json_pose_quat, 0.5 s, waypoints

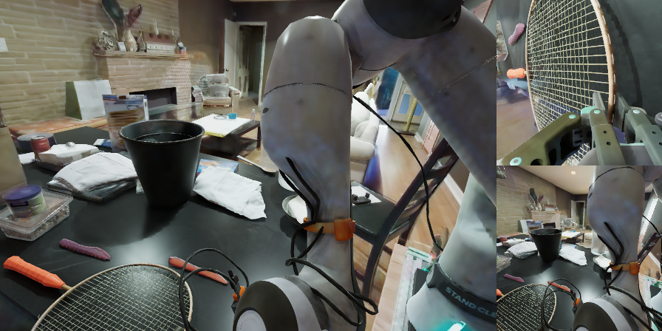R 395 382 37, 83 1 -56, -56 1 -83, 17. Camera 159 505 522, 52 -74 -41, -80 -59 6
{"arm": {"position": [0.395, 0.382, 0.037], "rotation": [0.336, -0.624, 0.625, -0.327], "gripper": 0.017}}

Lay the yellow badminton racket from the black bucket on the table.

{"arm": {"position": [0.389, 0.381, 0.028], "rotation": [0.323, -0.635, 0.625, -0.319], "gripper": 0.000}}
